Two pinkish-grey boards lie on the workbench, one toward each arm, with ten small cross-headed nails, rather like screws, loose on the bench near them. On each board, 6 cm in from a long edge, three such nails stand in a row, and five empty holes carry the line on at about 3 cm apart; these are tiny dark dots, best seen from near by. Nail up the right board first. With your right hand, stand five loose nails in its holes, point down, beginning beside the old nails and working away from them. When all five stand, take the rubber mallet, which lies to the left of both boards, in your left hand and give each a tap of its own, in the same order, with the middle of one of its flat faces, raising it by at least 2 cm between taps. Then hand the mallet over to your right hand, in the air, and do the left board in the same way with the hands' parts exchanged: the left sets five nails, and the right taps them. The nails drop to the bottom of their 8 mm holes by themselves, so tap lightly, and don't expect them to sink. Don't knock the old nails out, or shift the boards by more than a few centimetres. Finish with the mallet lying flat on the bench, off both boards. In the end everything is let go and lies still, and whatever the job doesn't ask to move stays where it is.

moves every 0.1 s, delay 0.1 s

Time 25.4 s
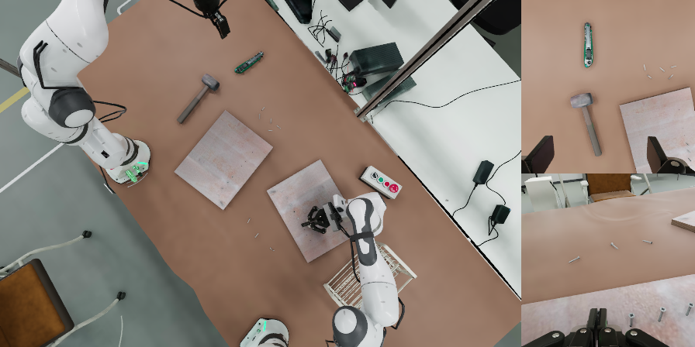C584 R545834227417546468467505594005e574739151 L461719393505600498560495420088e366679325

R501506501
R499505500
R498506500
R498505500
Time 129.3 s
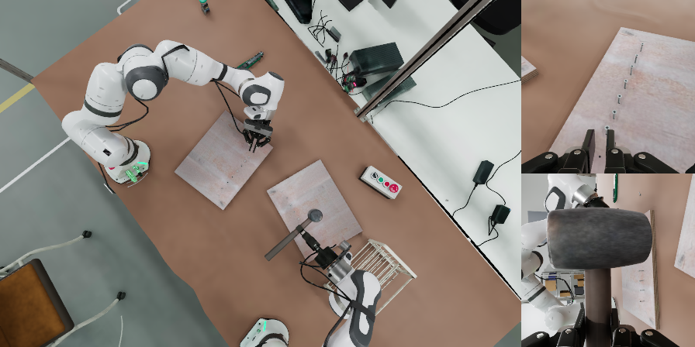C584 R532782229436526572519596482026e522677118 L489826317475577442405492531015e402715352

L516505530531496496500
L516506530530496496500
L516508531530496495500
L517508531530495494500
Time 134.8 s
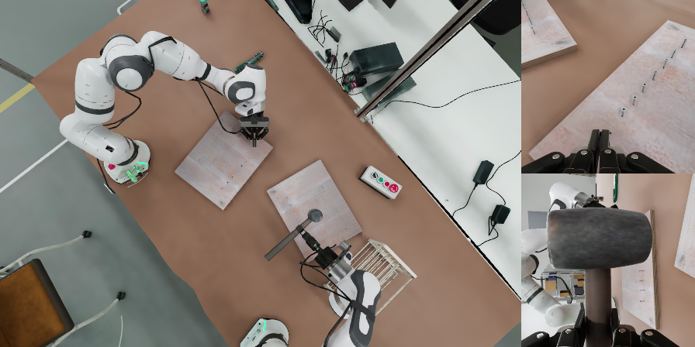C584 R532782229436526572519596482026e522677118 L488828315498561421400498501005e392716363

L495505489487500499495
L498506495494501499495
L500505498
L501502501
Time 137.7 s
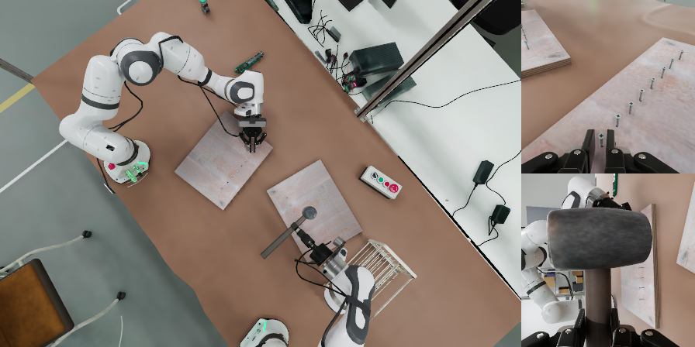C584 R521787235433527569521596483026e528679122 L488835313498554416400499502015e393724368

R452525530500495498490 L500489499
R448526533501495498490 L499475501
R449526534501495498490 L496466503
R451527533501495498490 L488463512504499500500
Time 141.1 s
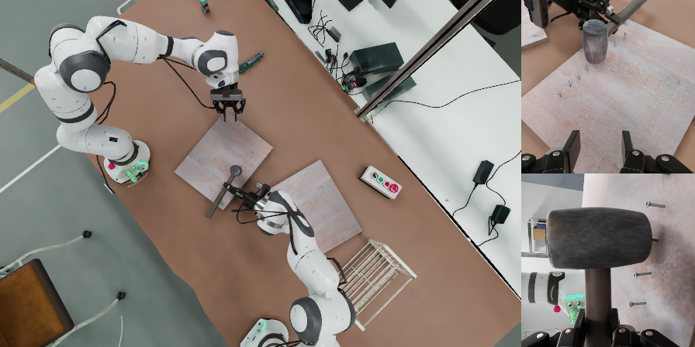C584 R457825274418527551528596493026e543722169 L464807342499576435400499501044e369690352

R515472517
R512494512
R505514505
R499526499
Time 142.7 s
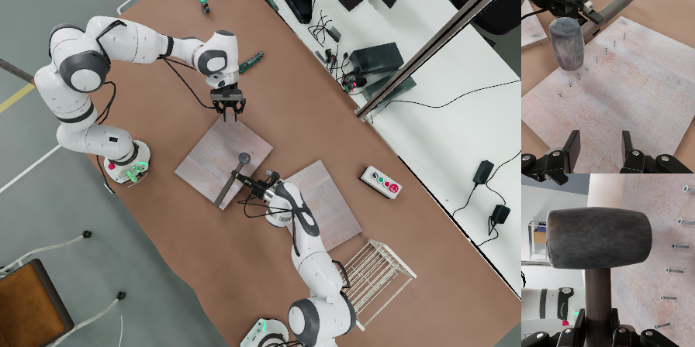C584 R466821285418528551528596492027e542722170 L464807342499576435400499501044e369690352

R499521502
R501512502
R500509501
R500506500
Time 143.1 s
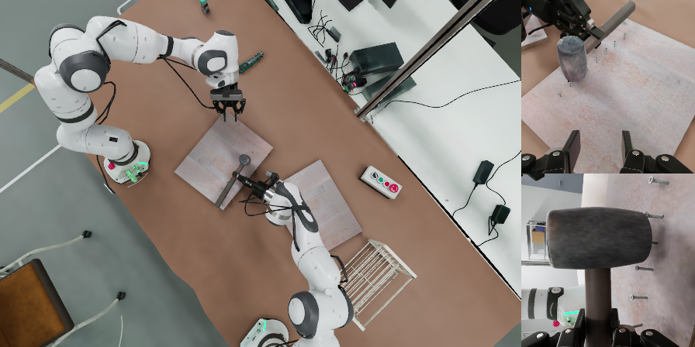C584 R466828285418528551528596493027e542727172 L464807342499576435400499501044e369690352

R500506500
R502490501498501501490
R504475503496501502490
R511465511492500506490
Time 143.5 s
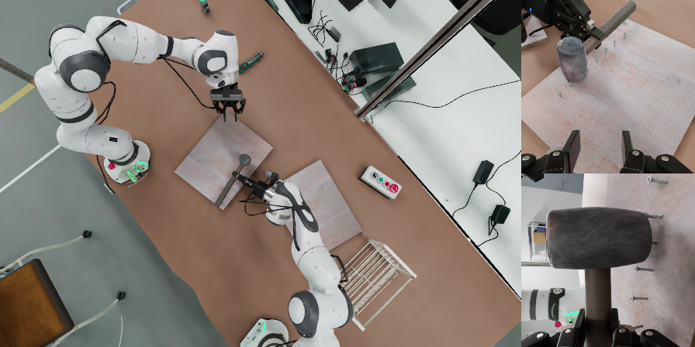C584 R466824287418527551526596490027e542726172 L464807342499576435400499501044e369690352

R516465516487499510490
R513485511492499507490
R504500502
R495504497
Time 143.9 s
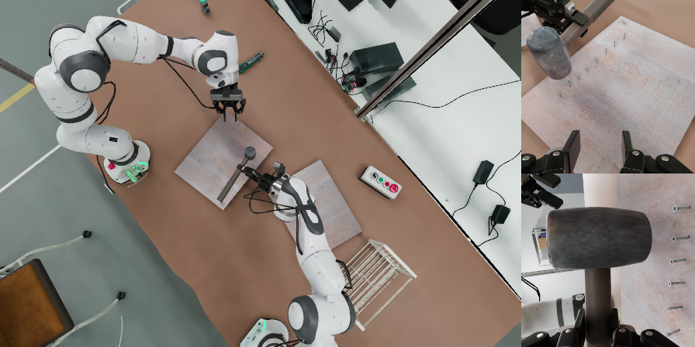C584 R471815291416525547517596480027e542723170 L464807342499576435400499501044e369690352

R498500500
R502497502
hold
hold
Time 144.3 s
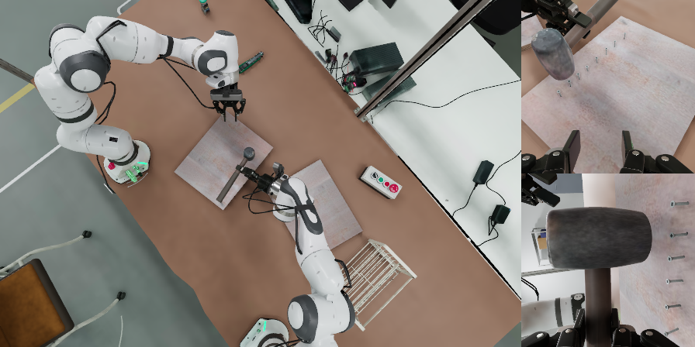C584 R471815291416525548517596480027e542723170 L464807342499576435400499501044e369690352

hold
hold
hold
hold
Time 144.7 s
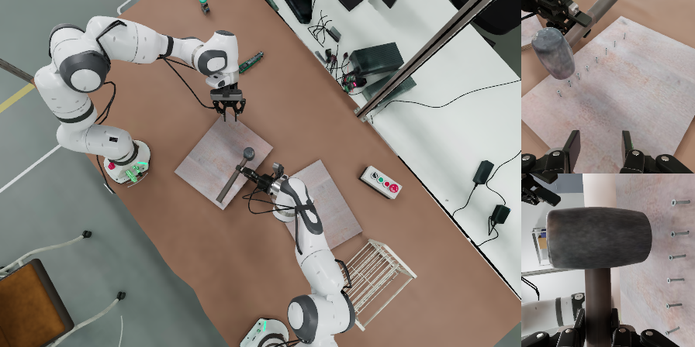C584 R470815291416525548517596480027e542724171 L464807342499576435400499501044e369690352

hold
R500507500
R499515500499500499490
R499521501
R499521503
R500515503
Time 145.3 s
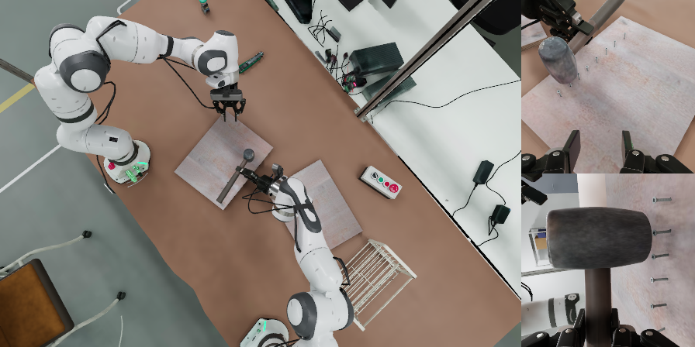C584 R470823291416526548518596479027e542726172 L464807342499576435400499501044e369690352

R501511501
R500506501
R500505501
R502494503
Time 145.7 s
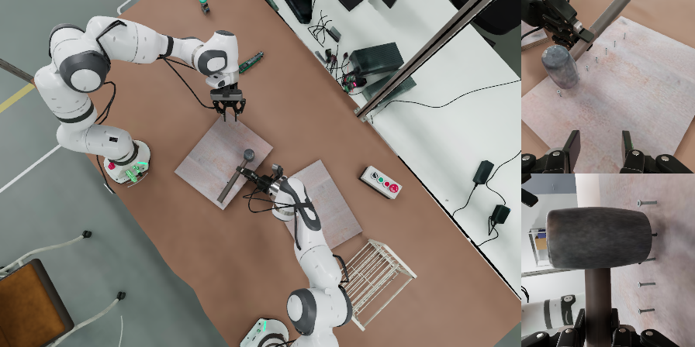C584 R470824291416526548518596479027e542728172 L464807342499576435400499501044e369690352

R504482505
R509473513
R514473519
R511497514
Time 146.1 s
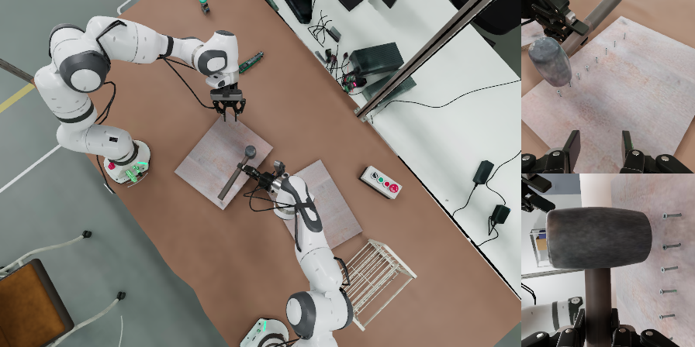C584 R474814296416526548518596479027e541726172 L464807342499576435400499501044e369690352

R504517506
R498527500
R499523502
R502513503
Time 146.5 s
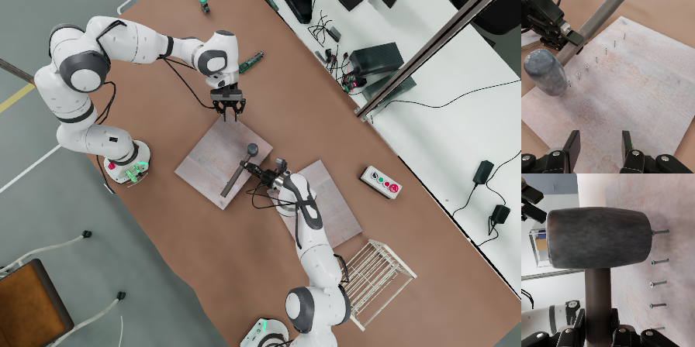C584 R475822297416526548518596479027e541730174 L464807342499576435400499501044e369690352

R500510501
R499507501
R500505501
R500497500
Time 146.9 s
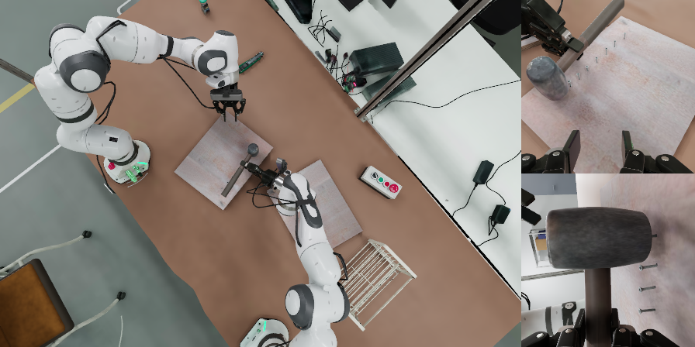C584 R475824297416526548518596479027e541731174 L464807342499576435400499501044e369690352

R500489500
R500487499
R501490499
R500501492496500496490
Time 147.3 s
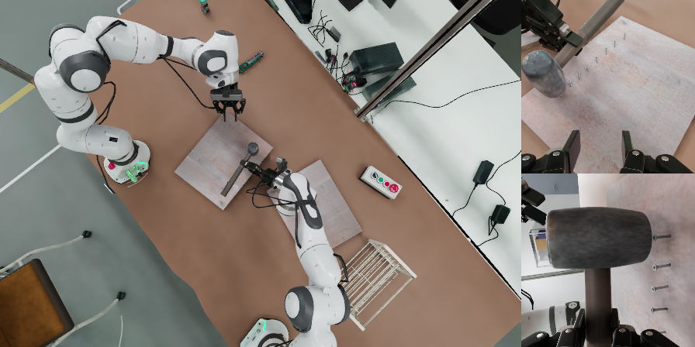C584 R475820297416526547518596479027e540728173 L464807342499576435400499501044e369690352

R500505487493500492490
R498505477487500484490
R497504471483501480490
R497508465480502475490
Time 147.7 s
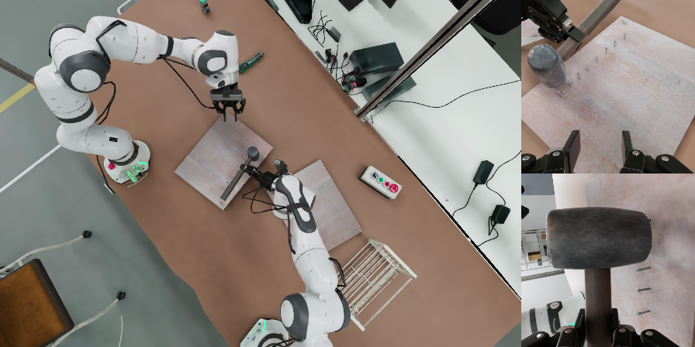C584 R475822287426554540539583460027e530715169 L464807342499576435400499501044e369690352

R497510462479503474490
R500512462478504473490
R500511462479504473490
R502510463480504472490
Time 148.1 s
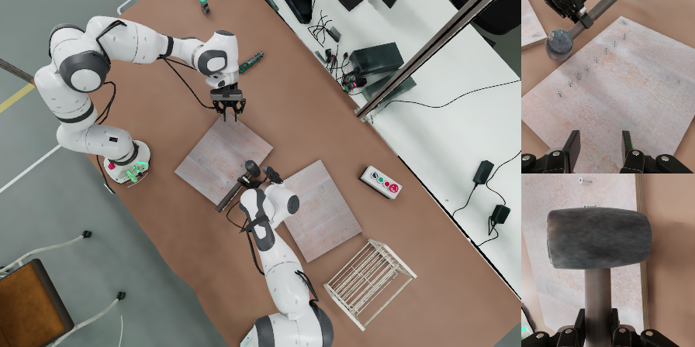C584 R473826271455587521562547437027e511702163 L464807342499576435400499501044e369690352

R502510463480504472490
R502510464481505472490
R504510466482505471490
R503512469484505472490
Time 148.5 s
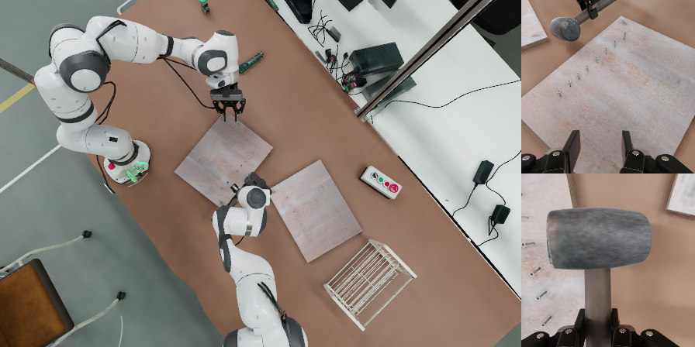C584 R473830254494600496567501426027e494700159 L464807342499576435400499501044e369690352

R502513472486504473490
R503516481490503480490
R503517488493502486490
R504515497497501493490
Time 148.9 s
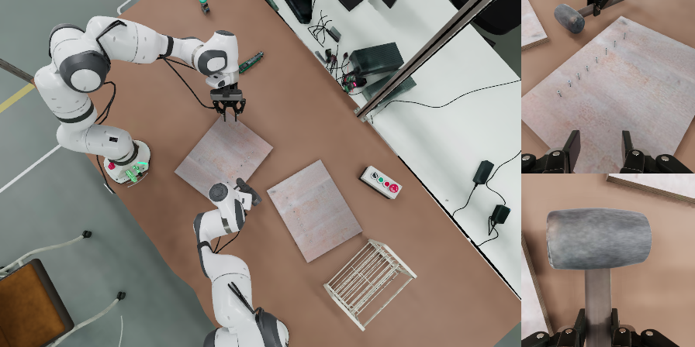C584 R473836245517597482561475425027e485703160 L464807342499576435400499501044e369690352

R504513501499500496490
R501509503
R501506502
R501503503
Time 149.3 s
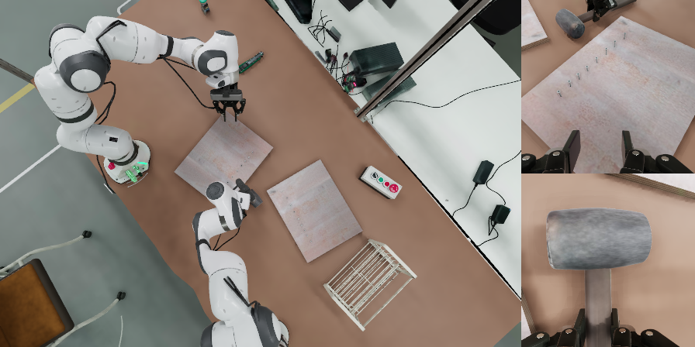C584 R473840244519596480560472425027e483707162 L464807342499576435400499501044e369690352

R501502503
R501501503
R501501502
R501501502
R501501502
R501501502
hold
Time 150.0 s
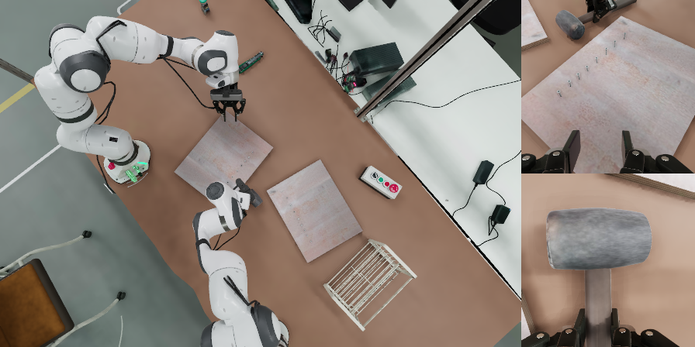C584 R473841245520596481560473425027e483707162 L464807342499576435400499501044e369690352

hold
hold
hold
R500500500500500500517
R500500500500500500517
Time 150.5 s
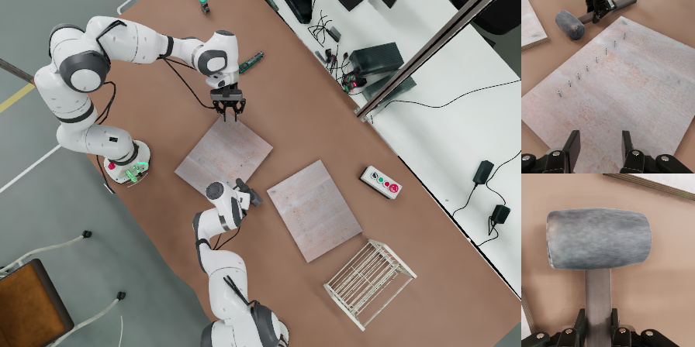C584 R473841245520596481560473425027e483707162 L464807342499576435400499501044e369690352

R500500500500500500517
R500500499500500500511
hold
hold
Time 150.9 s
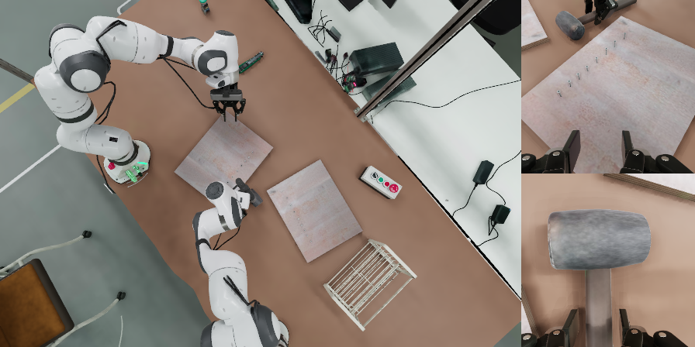C584 R473841245520596481560472425043e483707162 L464807342499576435400499501044e369690352

R499495501
R498490502
R496477503
R495469504
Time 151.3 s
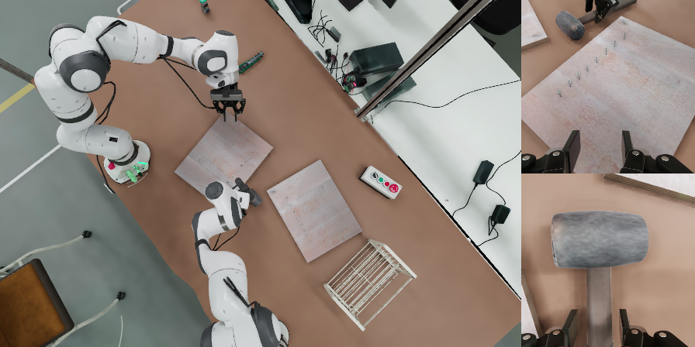C584 R473836246520596481560473425044e483705161 L464807342499576435400499501044e369690352

R495463504
R497465503
R499476501
R499486500
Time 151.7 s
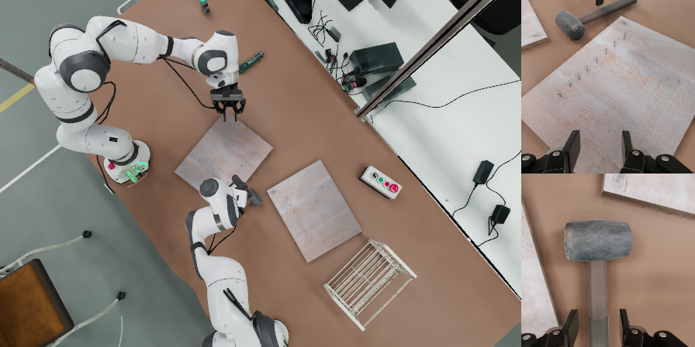C584 R471822248520596481560473425044e485701158 L464807342499576435400499501044e369690352

R500496500
hold
hold
hold
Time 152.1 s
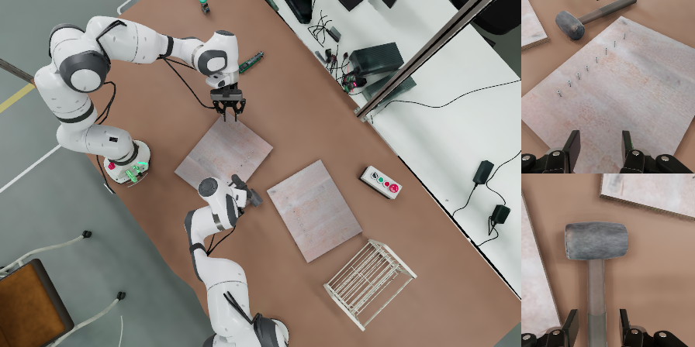C584 R471821247520596481560473425044e485700157 L464807342499576435400499501044e369690352

hold
hold
hold
hold
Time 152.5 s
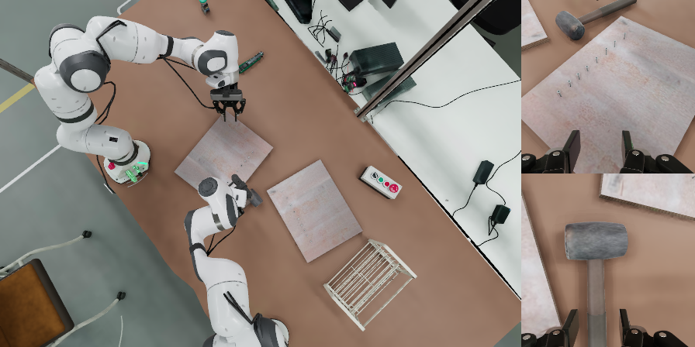C584 R471821247520596481560473425044e485700157 L464807342499576435400499501044e369690352

hold
hold
hold
hold
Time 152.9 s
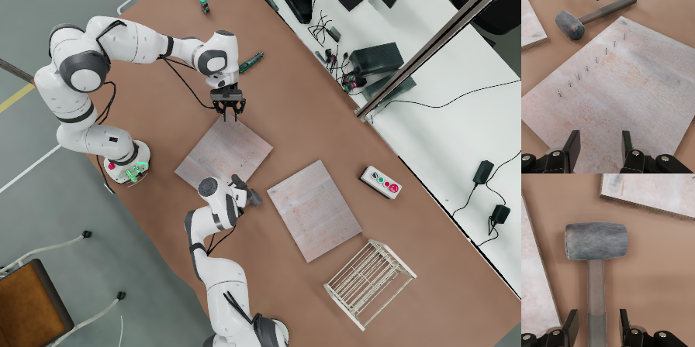C584 R471821248520596481560473425044e485701157 L464807342499576435400499501044e369690352

hold
hold
hold
hold
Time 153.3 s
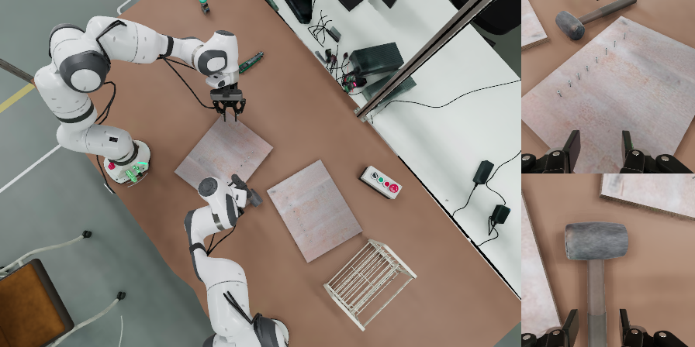C584 R471821248520596481560473425044e485701157 L464807342499576435400499501044e369690352

done
